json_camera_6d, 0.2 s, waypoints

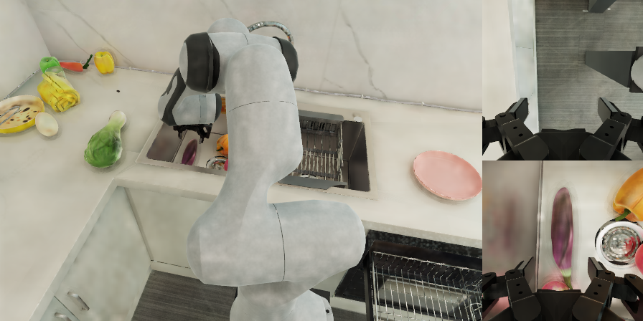R -186 -84 1235, -20 57 80, 97 23 8, 66. L -373 446 216, 1 67 74, 98 13 -13, 85. Camera 1006, 1 -68 -73
{"right": {"position": [-0.186, -0.084, 1.235], "rotation": [0.142, -0.786, 0.601, 0.969, 0.234, 0.078], "gripper": 0.066}, "left": {"position": [-0.373, 0.446, 0.216], "rotation": [0.184, -0.727, 0.662, 0.983, 0.131, -0.130], "gripper": 0.085}}

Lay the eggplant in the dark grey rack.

{"right": {"position": [-0.188, -0.082, 1.247], "rotation": [0.141, -0.788, 0.599, 0.969, 0.233, 0.079], "gripper": 0.066}, "left": {"position": [-0.373, 0.446, 0.216], "rotation": [0.184, -0.727, 0.662, 0.983, 0.131, -0.130], "gripper": 0.085}}
